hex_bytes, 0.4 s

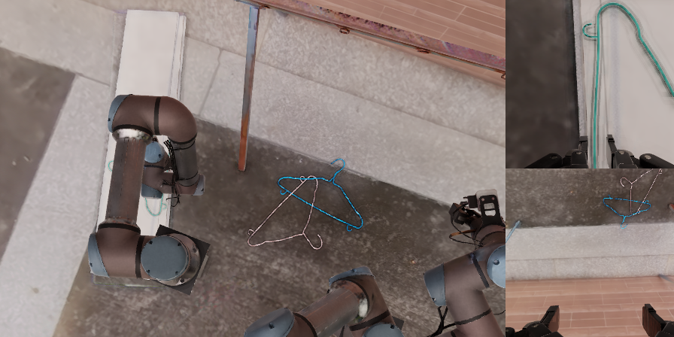R 529 1470 134, 16 89 43, -93 -1 37, 88. L -342 2435 398, 1 100 -1, -99 1 13, 22. Camera 2508, 0 99 16, 100 0 0

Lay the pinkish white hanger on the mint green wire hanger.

8008008008008008000007F68045A680E803800652
